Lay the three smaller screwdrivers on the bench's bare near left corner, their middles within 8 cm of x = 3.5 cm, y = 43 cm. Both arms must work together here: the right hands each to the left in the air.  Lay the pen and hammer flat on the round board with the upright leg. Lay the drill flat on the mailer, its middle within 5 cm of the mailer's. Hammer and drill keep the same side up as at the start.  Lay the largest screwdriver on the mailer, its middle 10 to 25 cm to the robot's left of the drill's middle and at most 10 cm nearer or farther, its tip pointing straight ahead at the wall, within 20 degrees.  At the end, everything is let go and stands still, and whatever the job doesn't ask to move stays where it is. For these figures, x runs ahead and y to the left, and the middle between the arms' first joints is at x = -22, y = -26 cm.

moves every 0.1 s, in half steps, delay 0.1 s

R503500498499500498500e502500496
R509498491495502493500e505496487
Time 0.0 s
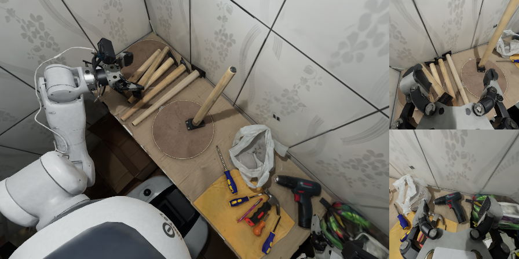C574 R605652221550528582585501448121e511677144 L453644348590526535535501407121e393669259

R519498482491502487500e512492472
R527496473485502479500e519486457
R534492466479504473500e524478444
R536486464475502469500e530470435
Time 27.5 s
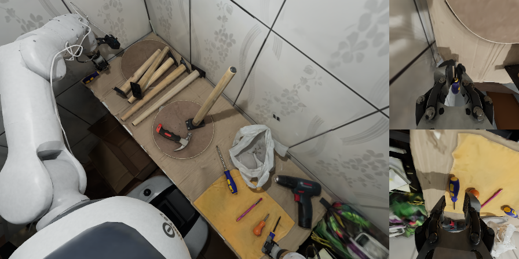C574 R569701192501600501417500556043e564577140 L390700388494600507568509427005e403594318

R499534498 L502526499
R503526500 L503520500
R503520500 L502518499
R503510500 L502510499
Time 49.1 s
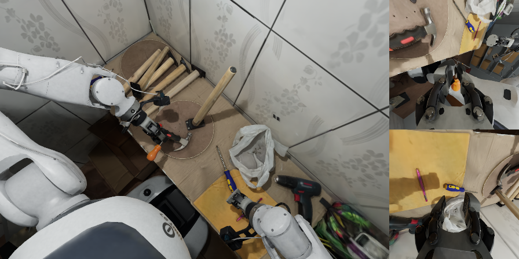C574 R536681235478596519435471570042e568580157 L470666291558571460558430458005e385563298

R582548456475514471500 L397504600516504516496
R577550457479512473500 L400506601516502516496
R552546466484508484500e490486541 L402508604517504517496
R534540478491504491500e487482541 L404508603517504517496
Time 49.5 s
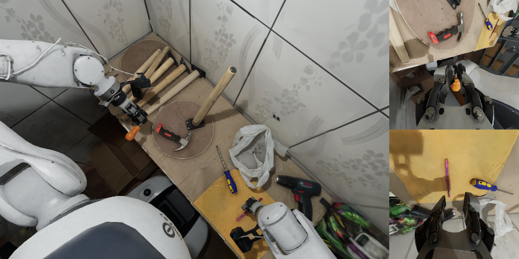C574 R551691226497600503438496578042e567578163 L450667310548581466563441449005e386557293

R522520489495502493500 L408510605516504518496
R509506496 L408514605515506521496
L412518607516506518496
Re489482515 L416518609514506517496
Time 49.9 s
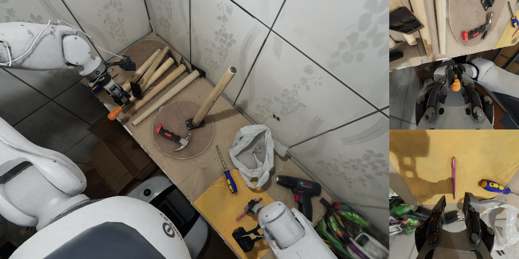C574 R555695224500600500439500579042e566576168 L431670331535590474567456440005e387558295

Re486478518 L420524611513506518496
R508498497 L424528613516506518496
L428540610514506517496
L432548608512506516496
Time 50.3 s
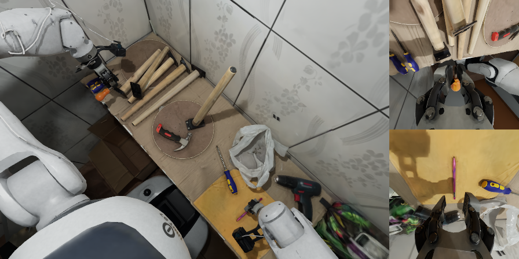C574 R555695224501600500439500579042e564574170 L415675353522596482568472432005e388568303

Re487482516 L445568598508504514496
Re486480518 L455584589508504511495
L472580554505502507495
L481570526
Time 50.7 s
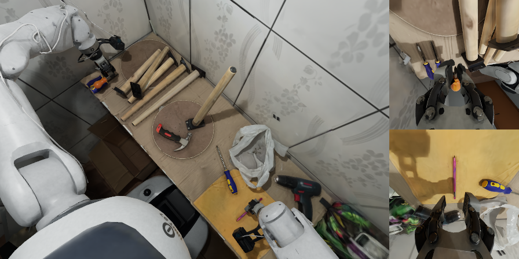C574 R555695224501600500439500579042e563572172 L406688372513598487566482428005e391584312

L491540509
L494514502
hold
hold
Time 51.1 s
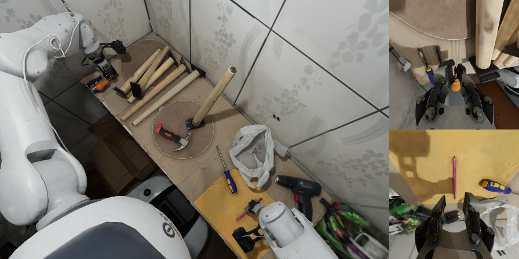C574 R555695224501600500439500579042e563572172 L404695373512598487567482428005e395590315

hold
hold
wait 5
R500522500500500500482 L500516500
R500544500500500500482 L500532500
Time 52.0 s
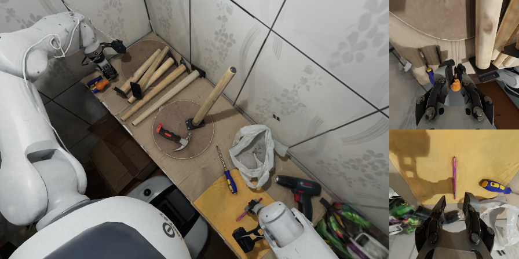C574 R555695224501600500439500579039e563573172 L404695374512598488567483428005e395591315

R500554497498500501488 L497542495
R500554497 L495540496
R500544497 L495534496
R499536496 L495528496
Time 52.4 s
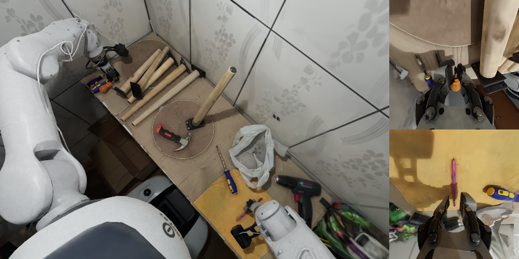C574 R555705224500600500439500579025e565578176 L404702374512598488567483428005e398595317

R500526500 L495522496
R500522500 L498518497
R501512502 L498512497e494510499
R501506502 L498506497e492506499
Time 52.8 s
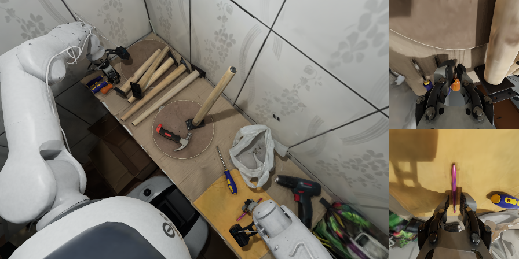C574 R555709224500600500439500579025e566582178 L404705374512599488567483428005e400598318

R503502500 L496502498
L496502498
L496502498
L496502498
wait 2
R500502500500500500476 L497500500501500502515
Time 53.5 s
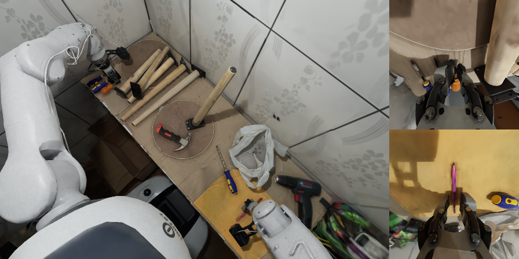C574 R555710224500600500439500579025e566582179 L404706374512598487567483428005e399598318

R500502500500500500476 L499500498501500502515
R500500500500500500487 L504500499500500500512
R500500500500500500495
R500500500500500500495
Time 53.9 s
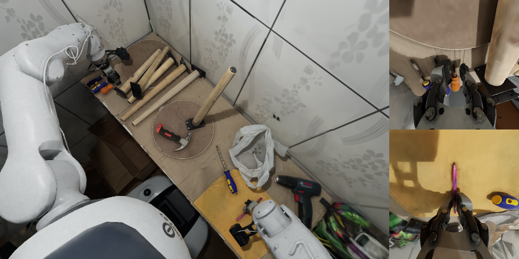C574 R555710224500600500439500579006e566582179 L404706374511599488567483428019e399598317

R500500500500500500495
hold
R497486500 L501490502
R494474502 L501480502
R477460509 L497468500
